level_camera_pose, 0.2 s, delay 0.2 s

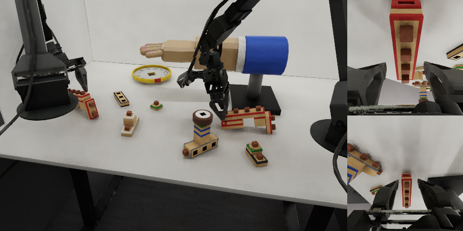R 147 413 722, 22 98 -2, 18 -3 98, 56. L -322 400 824, 50 75 -44, 67 -1 75, 55. Camera 476, 0 52 86, 100 0 0
R537603430522598498518497598056 L420600456550575456567499575055

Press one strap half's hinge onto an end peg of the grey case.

R540608429523597496520500598056 L422603454550574455567500574056
